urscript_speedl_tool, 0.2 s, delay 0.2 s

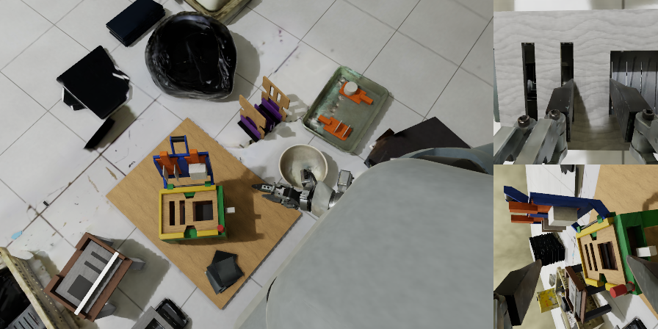R 35 897 219, -87 40 27, 39 91 -12, 78. L -311 1121 -200, -21 96 18, 65 0 76, 30. Camera 1200, 0 95 31, 100 0 0

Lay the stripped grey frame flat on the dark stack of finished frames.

speedl(in_tool([0.000, 0.000, 0.000, 0.00, 0.00, 0.00]), a=5) # right
rq_move(59) # right
speedl(in_tool([-0.009, 0.000, 0.035, 0.00, 0.00, 0.00]), a=5) # left
rq_move(255) # left
